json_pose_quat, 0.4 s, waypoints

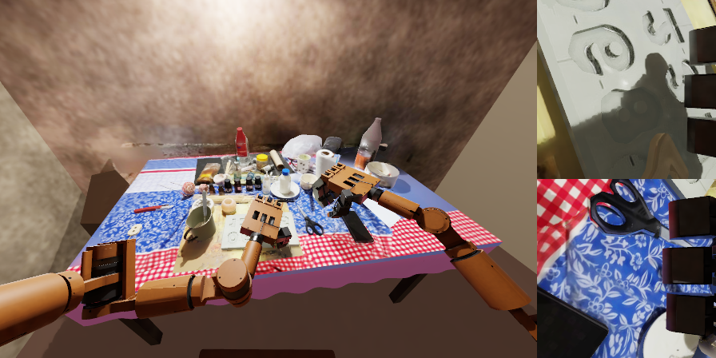R 594 -237 136, -13 -3 -99, -97 20 12, 43, tips -133 -54 130, -144 -102 127, -120 -130 127, -97 -155 115. L 554 -7 33, -2 14 -99, 83 55 6, 65, tips -131 55 133, -158 128 128, -134 157 128, -108 181 117. Base. Camera 82 -1 637, 82 0 -57, 0 -100 1
{"right": {"position": [0.594, -0.237, 0.136], "rotation": [0.059, 0.631, -0.773, -0.031], "gripper": 0.043, "thumb": [-0.133, -0.054, 0.130], "index": [-0.144, -0.102, 0.127], "middle": [-0.120, -0.130, 0.127], "ring": [-0.097, -0.155, 0.115]}, "left": {"position": [0.554, -0.007, 0.033], "rotation": [0.042, -0.471, -0.880, -0.057], "gripper": 0.065, "thumb": [-0.131, 0.055, 0.133], "index": [-0.158, 0.128, 0.128], "middle": [-0.134, 0.157, 0.128], "ring": [-0.108, 0.181, 0.117]}, "base": [0.000, 0.000, 0.000]}

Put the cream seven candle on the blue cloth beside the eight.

{"right": {"position": [0.594, -0.238, 0.136], "rotation": [0.059, 0.630, -0.773, -0.031], "gripper": 0.041, "index": [-0.144, -0.103, 0.127], "ring": [-0.096, -0.154, 0.114]}, "left": {"position": [0.555, -0.008, 0.032], "rotation": [0.041, -0.470, -0.880, -0.058], "gripper": 0.051, "thumb": [-0.132, 0.056, 0.132], "index": [-0.149, 0.120, 0.127], "middle": [-0.120, 0.144, 0.128], "ring": [-0.095, 0.168, 0.116]}}
